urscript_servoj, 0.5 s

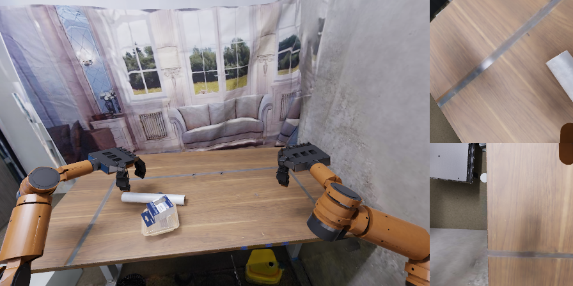R joints 135 -75 43 89 -33 -75 -120, 715 -313 195, 0 1 -100, -82 57 0, 106, tips -93 -61 159, -145 -172 148, -121 -193 144, -37 -90 42, -19 -109 35. L joints -100 -77 -134 100 -60 -61 -125, 736 379 140, -14 0 -99, 98 15 -14, 92, tips -95 63 157, -133 160 152, -108 181 150, -37 90 42, -18 109 34. Torso joints 584. Base. Camera 87 -1 695, 88 0 -47, 0 -100 1
servoj([2.3623, -1.3096, 0.7526, 1.5590, -0.5740, -1.3111, -2.0913]) # right
rq_move(75) # right
set_thumb([-0.093, -0.061, 0.159]) # right
set_index([-0.145, -0.172, 0.148]) # right
set_middle([-0.121, -0.193, 0.144]) # right
set_ring([-0.037, -0.090, 0.042]) # right
set_little([-0.019, -0.109, 0.035]) # right
servoj([-1.7429, -1.3421, -2.3387, 1.7485, -1.0519, -1.0594, -2.1872]) # left
rq_move(99) # left
set_thumb([-0.095, 0.063, 0.157]) # left
set_index([-0.133, 0.160, 0.152]) # left
set_middle([-0.108, 0.181, 0.150]) # left
set_ring([-0.037, 0.090, 0.042]) # left
set_little([-0.018, 0.109, 0.034]) # left
set_torso([0.584])
set_base([0.000, 0.000, 0.0000])

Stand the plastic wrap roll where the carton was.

rq_move(76) # right
set_middle([-0.121, -0.194, 0.144]) # right
set_ring([-0.037, -0.091, 0.043]) # right
rq_move(102) # left
set_thumb([-0.095, 0.063, 0.158]) # left
set_index([-0.132, 0.160, 0.152]) # left
set_middle([-0.109, 0.181, 0.150]) # left
set_ring([-0.037, 0.091, 0.042]) # left
set_base([0.005, -0.004, -0.0354])
